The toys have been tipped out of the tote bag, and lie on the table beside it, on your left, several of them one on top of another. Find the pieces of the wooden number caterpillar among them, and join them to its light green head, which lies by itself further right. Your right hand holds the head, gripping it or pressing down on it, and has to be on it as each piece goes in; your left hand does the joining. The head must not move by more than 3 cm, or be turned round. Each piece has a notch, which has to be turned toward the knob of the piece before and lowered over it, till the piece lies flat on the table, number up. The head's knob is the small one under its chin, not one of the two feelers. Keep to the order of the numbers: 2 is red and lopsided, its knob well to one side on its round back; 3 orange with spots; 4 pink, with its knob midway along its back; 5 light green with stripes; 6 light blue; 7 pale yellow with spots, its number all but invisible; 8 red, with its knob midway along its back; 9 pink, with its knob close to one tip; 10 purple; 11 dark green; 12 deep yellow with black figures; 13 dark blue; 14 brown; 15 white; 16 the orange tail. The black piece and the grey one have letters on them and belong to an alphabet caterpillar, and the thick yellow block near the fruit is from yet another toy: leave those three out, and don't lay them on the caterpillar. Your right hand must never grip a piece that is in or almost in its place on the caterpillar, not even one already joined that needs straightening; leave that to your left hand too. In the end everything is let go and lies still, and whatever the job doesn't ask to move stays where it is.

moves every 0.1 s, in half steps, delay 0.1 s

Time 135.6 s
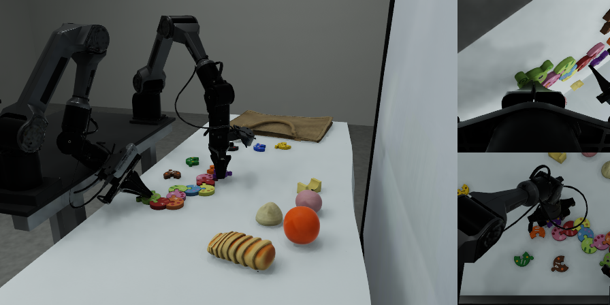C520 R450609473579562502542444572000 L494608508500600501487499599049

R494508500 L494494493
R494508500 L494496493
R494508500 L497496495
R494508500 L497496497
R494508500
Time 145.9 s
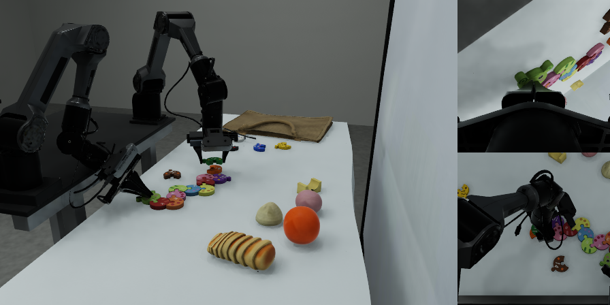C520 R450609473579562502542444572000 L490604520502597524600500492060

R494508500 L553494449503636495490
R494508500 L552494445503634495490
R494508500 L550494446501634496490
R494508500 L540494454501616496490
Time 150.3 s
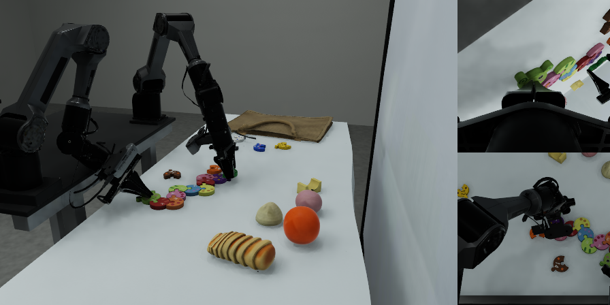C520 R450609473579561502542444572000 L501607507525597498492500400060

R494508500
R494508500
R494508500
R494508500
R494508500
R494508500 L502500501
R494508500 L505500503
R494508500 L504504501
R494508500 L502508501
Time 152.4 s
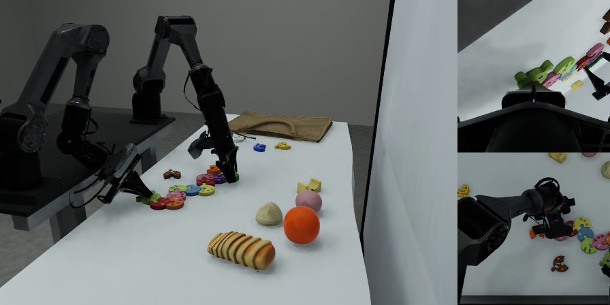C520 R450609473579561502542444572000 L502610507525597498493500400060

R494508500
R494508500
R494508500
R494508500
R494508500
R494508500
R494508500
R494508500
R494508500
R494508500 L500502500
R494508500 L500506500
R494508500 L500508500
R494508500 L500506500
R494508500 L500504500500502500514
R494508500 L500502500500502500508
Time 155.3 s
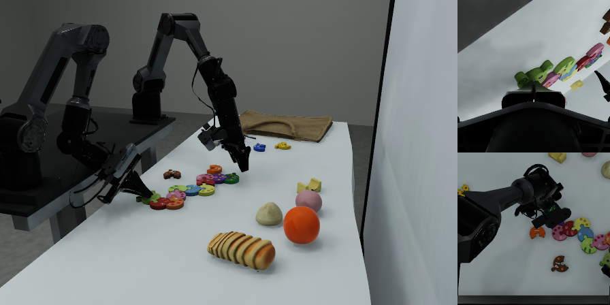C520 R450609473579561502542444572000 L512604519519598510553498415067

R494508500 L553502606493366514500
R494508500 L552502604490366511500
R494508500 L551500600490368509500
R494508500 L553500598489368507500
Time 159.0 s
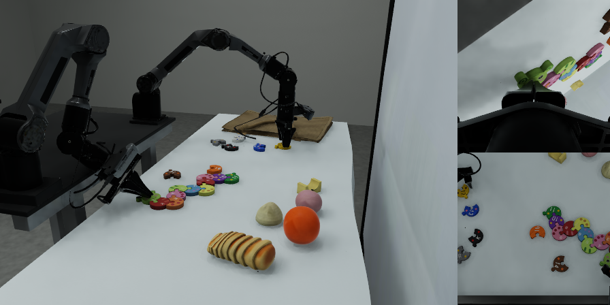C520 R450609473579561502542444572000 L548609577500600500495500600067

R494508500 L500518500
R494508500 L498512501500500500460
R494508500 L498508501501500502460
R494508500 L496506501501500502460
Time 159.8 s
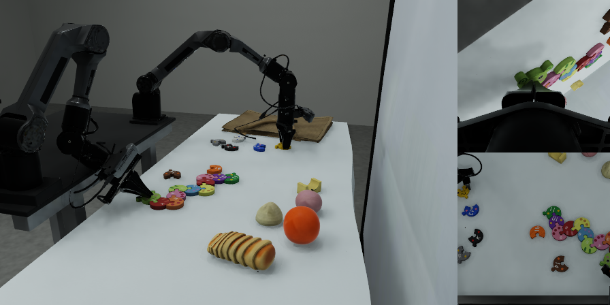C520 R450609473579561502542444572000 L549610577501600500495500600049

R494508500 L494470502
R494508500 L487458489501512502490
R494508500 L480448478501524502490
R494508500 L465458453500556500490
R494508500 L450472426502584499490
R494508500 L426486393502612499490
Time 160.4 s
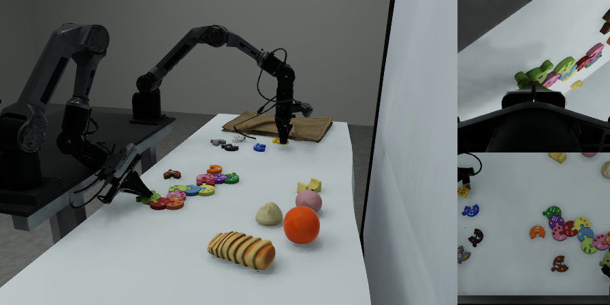C520 R450609473579561502542444572000 L543605573499600500517500599049

R494508500 L415490374501626498490
R494508500 L410490362501634496490
R494508500 L407488359500636494490
R494508500 L405488360500636494490
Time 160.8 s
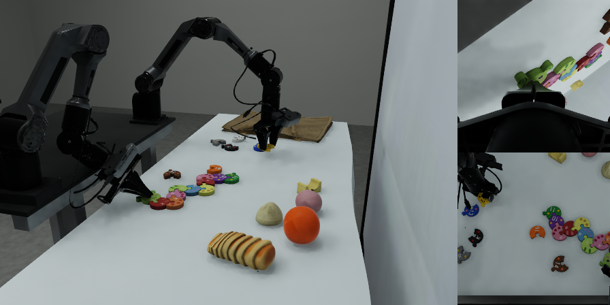C520 R450609473579561502542444572000 L526605548498600501583501556049

R494508500 L403488360500636494490
R494508500 L408488371501636496490
R494508500 L415486380501634496490
R494508500 L428484401501618496490
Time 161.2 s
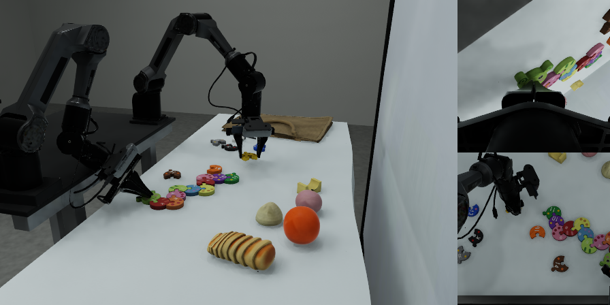C520 R450609473579561502542444572000 L512605529499600501600502494049

R494508500 L441484418501602496490
R494508500 L459484445499574496490
R494508500 L473484462499552496490
R494508500 L491494473499530496490
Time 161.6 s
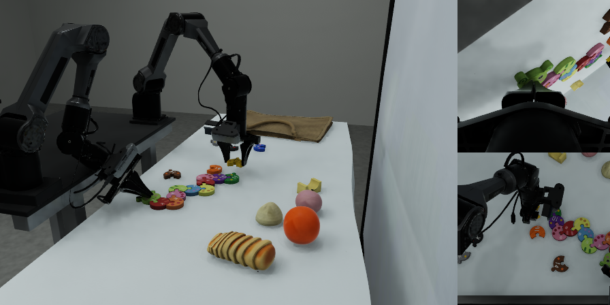C520 R450609473579561502542444572000 L503604518499600500586501450049

R494508500 L499504480499516496490
R494508500 L504510482499508496490
R494508500 L503516487499506498490
R494508500 L505512488
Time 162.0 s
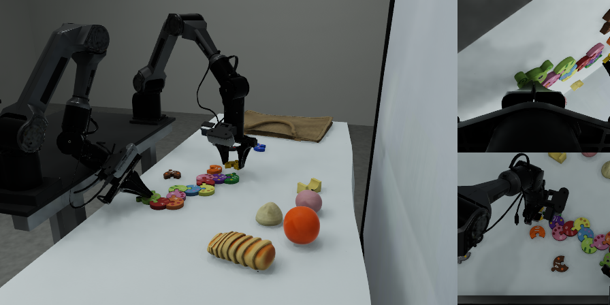C520 R450609473579561502542444572000 L503607517499600501584501446049

R494508500 L505508488
R494508500 L503502489
R494508500 L504498491
R494508500 L502496491
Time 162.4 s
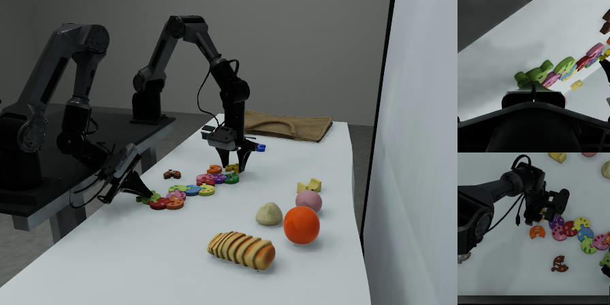C520 R450609473579561502542444572000 L503608516499600501584501446049

R494508500 L502496491
R494508500 L502496491
R494508500 L502496491
R494508500 L502496493
R494508500 L501498496
R494508500
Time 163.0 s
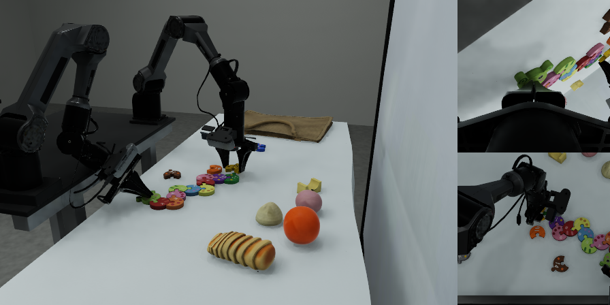C520 R450609473579561502542444572000 L503607515500600500583500445049

R494508500
R494508500
R494508500
R494508500
R494508500 L499498496
R494508500 L496498493
R494508500 L496498493
R494508500 L495500497
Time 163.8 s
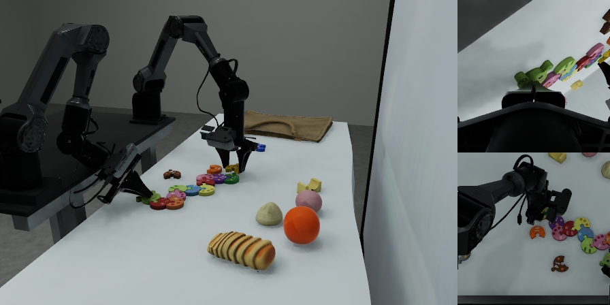C520 R450609473579561502542444572000 L503607514500600500582500443049

R494508500 L498502501
R494508500 L499504502
R494508500 L499506502
R494508500 L499508502
R494508500 L499508502
R494508500 L499508502
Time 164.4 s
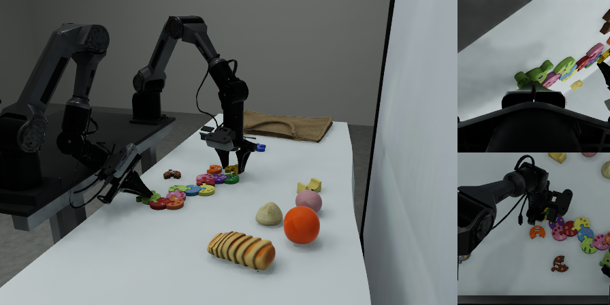C520 R450609473579561502542444572000 L503608514500600500582500443049

R494508500 L499506502
R494508500 L499506502
R494508500 L499506502
R494508500 L501506502
R494508500 L500506500
R494508500 L500506500
R494508500 L502506499
R494508500 L502506499
R494508500 L502506499
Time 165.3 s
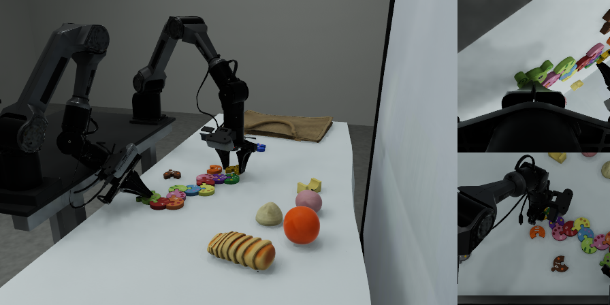C520 R450609473579561502542444572000 L503608513501600499582499443049

R494508500 L500506500
R494508500 L499506502
R494508500 L499508502
R494508500 L497510503
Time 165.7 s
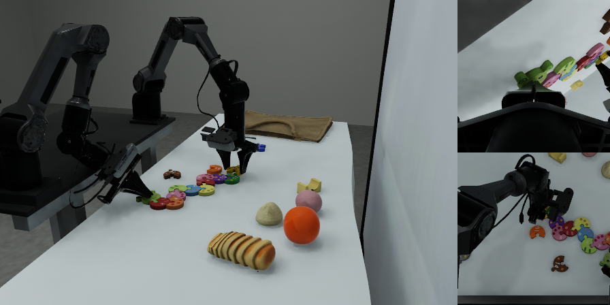C520 R450609473579561502542444572000 L504608513501600499582499443049

R494508500 L497510505
R494508500 L499504502
R494508500
R494508500
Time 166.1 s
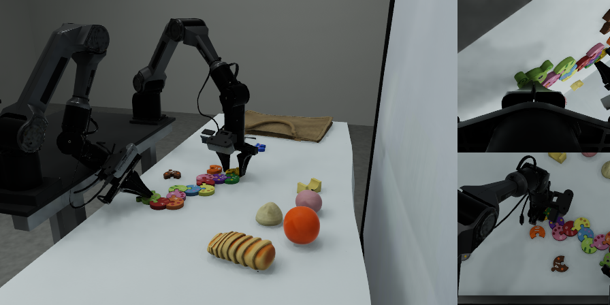C520 R450609473579561502542444572000 L503610513500600500583500444049

R494508500
R494508500
R494508500
R494508500
R494508500
R494508500
R494508500
R494508500
R494508500
R494508500
R494508500 L500500500
R494508500 L500504500
R494508500 L500504500
R494508500 L500504500
R494508500 L500504500500502500514
R494508500 L500504500500502500508
R494508500 L500504500500502500505
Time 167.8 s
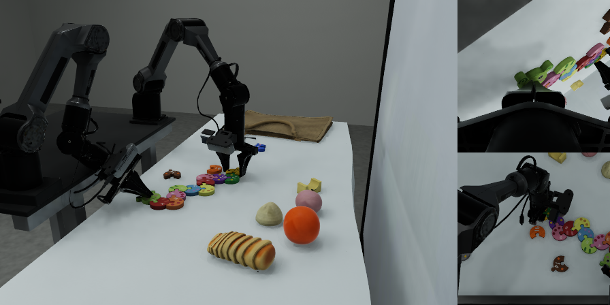C520 R450609473579561502542444572000 L503610513500600500583500444058

R494508500 L500504500
R494508500 L501504502
R494508500 L499504502
R494508500 L499504502
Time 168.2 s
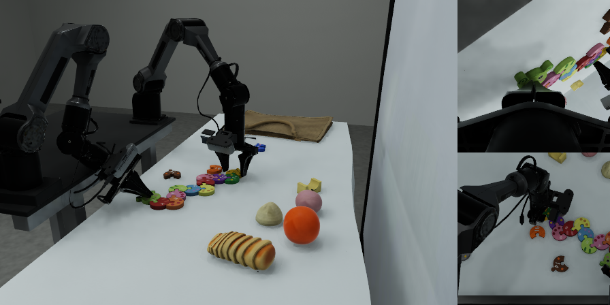C520 R450609473579561502542444572000 L504610513500600500583500444056

R494508500 L499488502
R494508500 L499472502
R494508500 L502466514501488502500
R494508500 L507460525501478502500
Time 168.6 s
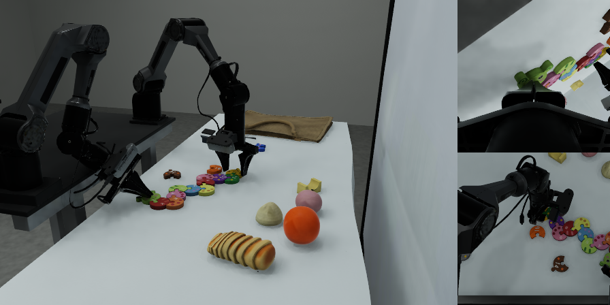C520 R450609473579561502542444572000 L504608513501600499583499444056

R494508500 L515472550501450502515
R494508500 L521486571501424502515
R494508500 L528496600499400504508
R494508500 L539498616499386502500
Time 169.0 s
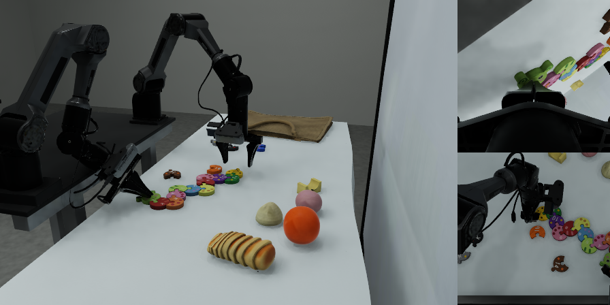C520 R450609473579561502542444572000 L507605523500600500597500475071

R494508500 L546496628498380501500
R494508500 L549494630498376499500
R494508500 L549494630498376499500
R494508500 L547494630498376499500
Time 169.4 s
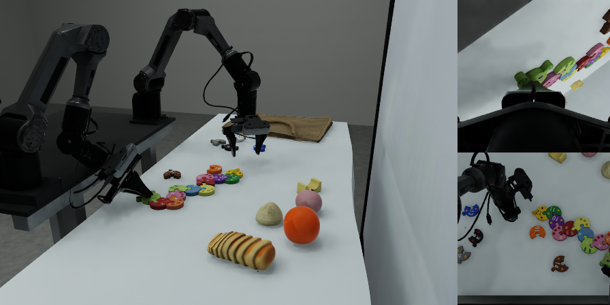C520 R450609473579561502542444572000 L515605545500600501590500543071

R494508500 L545494625498380499500
R494508500 L541492617498380499500
R494508500 L534492597498394501500
R494508500 L527490578498408501500
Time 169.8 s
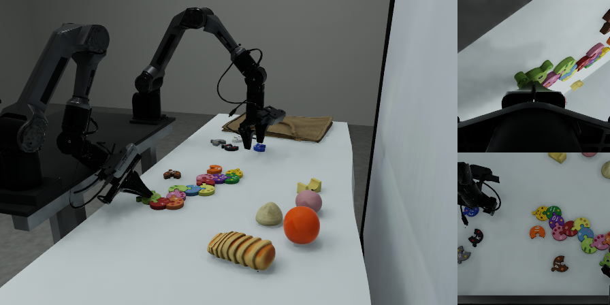C520 R450609473579561502542444572000 L522605566499600501544500590071

R494508500 L518490551498436501500
R494508500 L513492534498456501500
R494508500 L509502518498476501500
R494508500 L510512508498486501500
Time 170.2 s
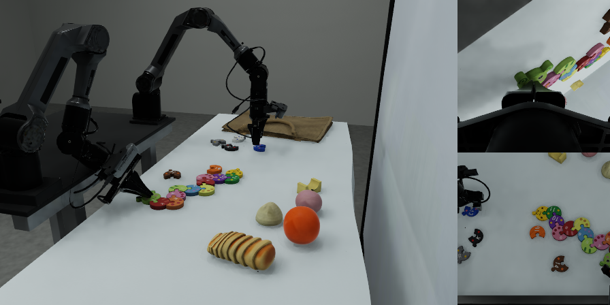C520 R450609473579561502542444572000 L525604573501600501517499598071

R494508500 L509514502498492501500
R494508500 L506514500
R494508500 L506506500
R494508500 L508502498
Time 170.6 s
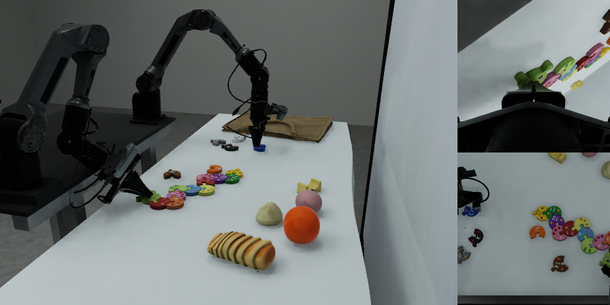C520 R450609473579561502542444572000 L525607574499600501516500599071

R494508500 L508498498
R494508500 L508498498
R494508500 L508498498
R494508500 L508498498
R494508500 L506500498
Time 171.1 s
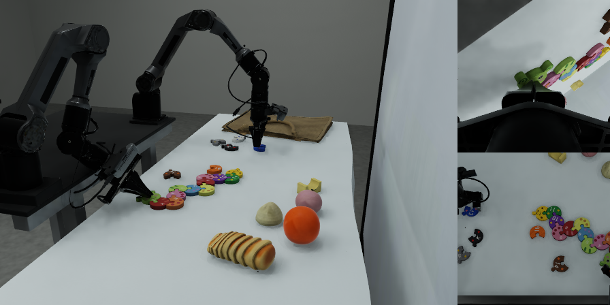C520 R450609473579561502542444572000 L525607573499600500515500599071

R494508500
R494508500
R494508500
R494508500
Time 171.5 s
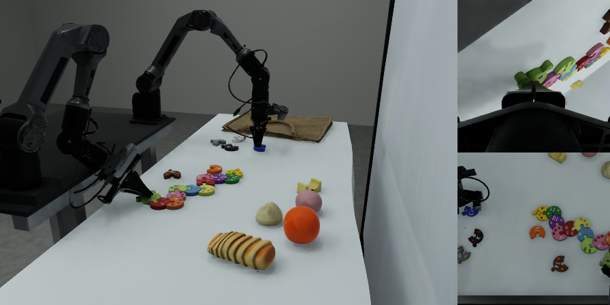C520 R450609473579561502542444572000 L526607573500600500514500599071

R494508500
R494508500
R494508500 L500508500
R494508500 L502516501
R494508500 L502522501
R494508500 L500524500
R494508500 L500518500
R494508500 L500512500
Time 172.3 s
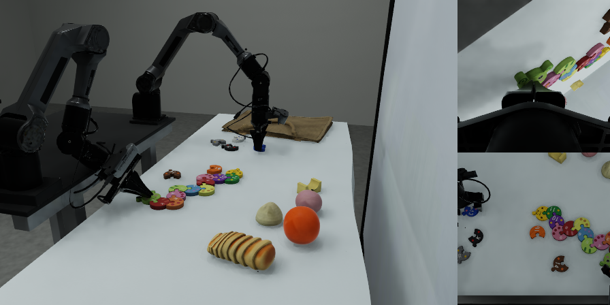C520 R450609473579561502542444572000 L526611573500600500514500599071

R494508500 L498506501500502500460
R494508500 L498504501500502500460
R494508500 L498502501500502500460
R494508500 L496502501501502502460
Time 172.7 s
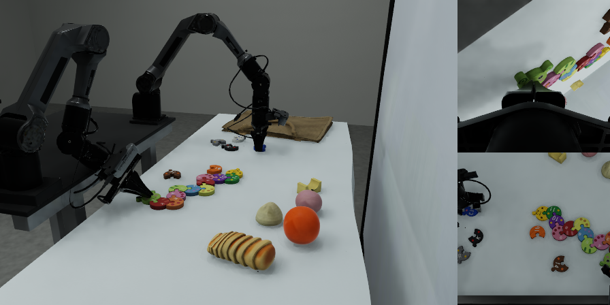C520 R450609473579561502542444572000 L526611573500600500514500599059

R494508500 L496502501501502502460
R494508500 L496484499
R494508500 L494466500
R494508500 L491454490501512502490
R494508500 L486446479501524502490
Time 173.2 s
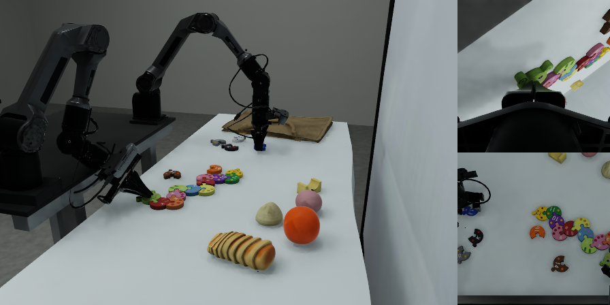C520 R450609473579561502542444572000 L526609573500600500515500599059

R494508500 L478460454502554501490
R494508500 L469476430502580501490
R494508500 L455488400502606501490
R494508500 L445494384505622503490
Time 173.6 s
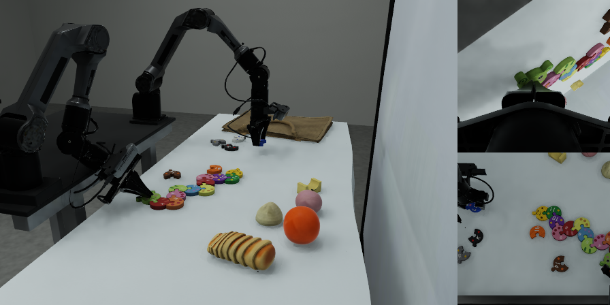C520 R450609473579561502542444572000 L524604563501600499549500587059

R494508500 L440494373504628501490
R494508500 L441494369504630501490
R494508500 L443494377504630499490
R494508500 L447494386504628499490
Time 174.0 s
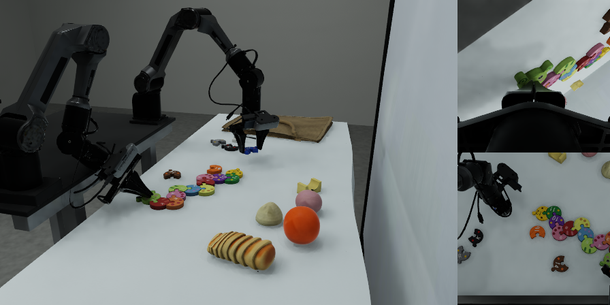C520 R450609473579561502542444572000 L514604538501600499597499525059

R494508500 L457496406504614501490
R494508500 L464498425506598500490
R494508500 L473502451506570500490
R494508500 L479504468504548501490
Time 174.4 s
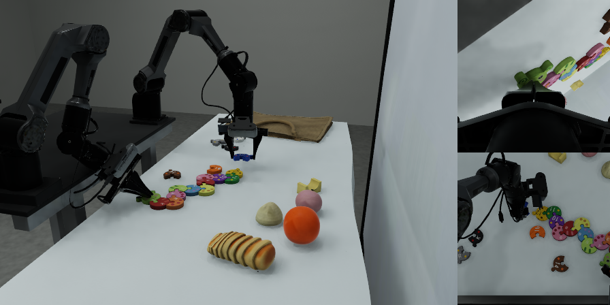C520 R450609473579561502542444572000 L509604526501600498597498475059

R494508500 L487512483504528501490
R494508500 L493518489502516501490
R494508500 L496518493502508501490
R494508500 L498514492
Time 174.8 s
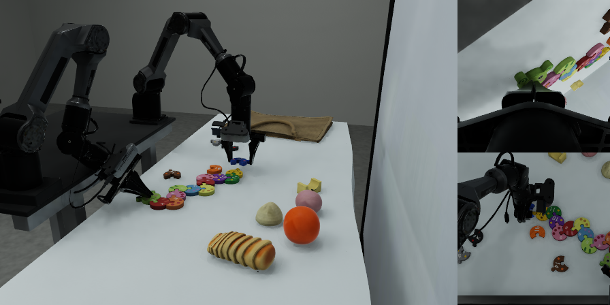C520 R450609473579561502542444572000 L508607524500600499595500468059

R494508500 L498506494
R494508500 L498500494
R494508500 L498498494
R494508500 L498498494
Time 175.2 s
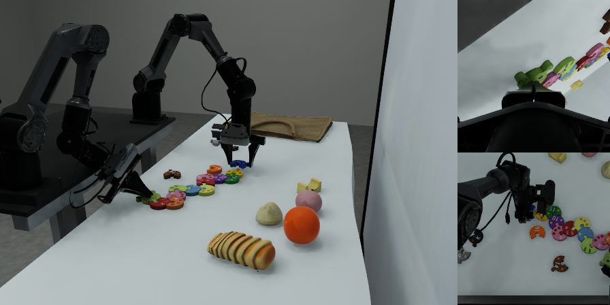C520 R450609473579561502542444572000 L508607524500600500595500468059

R494508500 L498498494
R494508500
R494508500
R494508500
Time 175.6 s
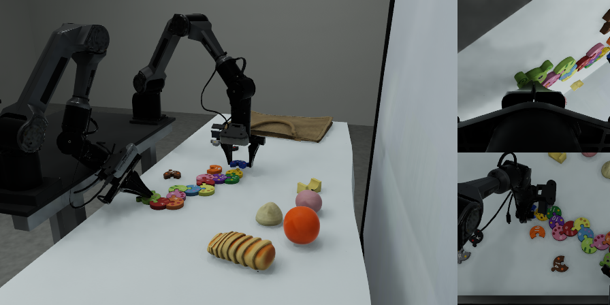C520 R450609473579561502542444572000 L508607523500600500594500466059

R494508500
R494508500
R494508500
R494508500
R494508500
R494508500 L498500499500502500490
R494508500 L497500495500504500490
R494508500 L497504497
R494508500 L499506498
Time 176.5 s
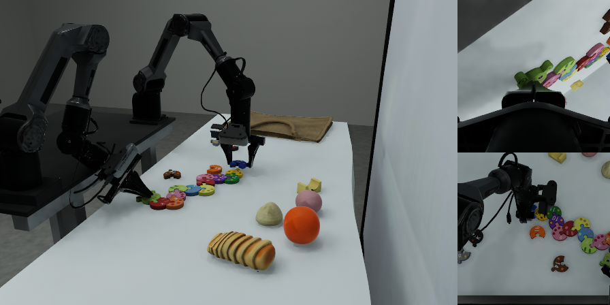C520 R450609473579561502542444572000 L508607523500600500594500465059

R494508500 L500508500
R494508500 L500508500
R494508500 L502506499
R494508500 L502506499
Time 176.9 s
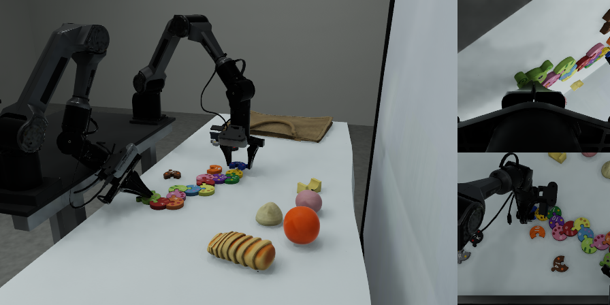C520 R450609473579561502542444572000 L508608523500600500593500464059

R494508500 L501506498
R494508500 L503508497
R494508500 L503508497
R494508500 L503510497
R494508500 L502510499
R494508500 L500506500
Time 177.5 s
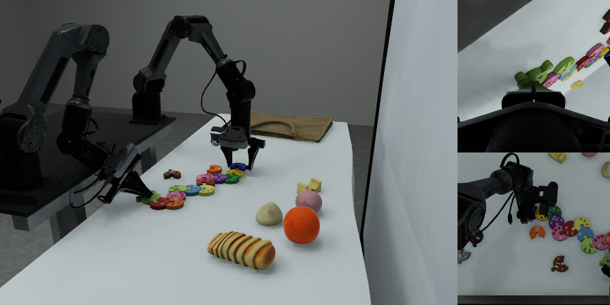C520 R450609473579561502542444572000 L508610523500600500593500464059

R494508500
R494508500
R494508500
R494508500
R494508500
R494508500
